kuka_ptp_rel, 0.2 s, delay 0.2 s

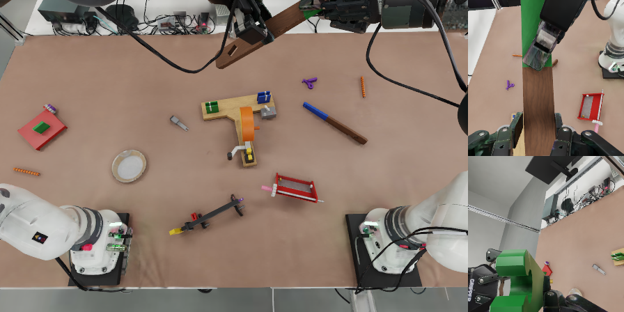R joints 53 -43 0 -136 11 157 52, 311 -104 661, 47 76 -45, 16 -58 -80, 10. L joints -27 -10 -28 -93 -18 119 36, 310 -34 624, 16 -56 -81, -99 -11 -12, 39. Camera -53 19 934, 35 1 -94, 0 -100 -1

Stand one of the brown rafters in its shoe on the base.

R: PTP_REL {A1 0.01, A2 0.01, A3 0.00, A4 0.01, A5 0.12, A6 -0.06, A7 0.00}
R: GRIP(0.0)
L: PTP_REL {A1 0.05, A2 0.26, A3 -0.16, A4 0.41, A5 0.43, A6 -0.37, A7 -0.30}
L: GRIP(61.2)
